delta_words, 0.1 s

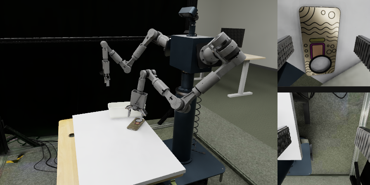R -268 500 1566, 0 100 0, -33 0 95, 81. L -27 620 1184, -17 98 9, -91 -19 36, 81. Camera 684, 0 34 94, 100 0 0

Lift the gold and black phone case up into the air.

R right 0 L down 7 near 1 tipnear 1
